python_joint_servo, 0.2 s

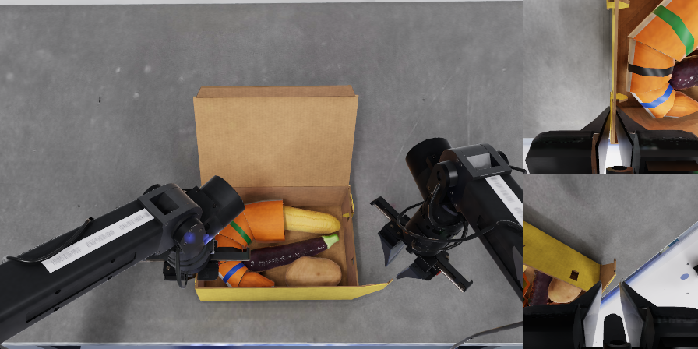R joints 13 89 68 -79 -15 62, 206 -208 108, -21 22 -95, -77 -63 3, 19. L joints -44 94 68 -63 -1 -46, 206 100 68, 0 0 -100, 3 -100 0, 5. Camera -15 -15 848, 46 2 -89, 2 -100 -1
right.servo_j([0.226, 1.551, 1.193, -1.386, -0.258, 1.077])
right.gripper.move(0.019)
left.servo_j([-0.764, 1.646, 1.189, -1.098, -0.014, -0.799])
left.gripper.move(0.005)

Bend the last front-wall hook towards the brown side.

right.servo_j([0.222, 1.540, 1.093, -1.297, -0.253, 1.066])
right.gripper.move(0.020)
left.gripper.move(0.000)
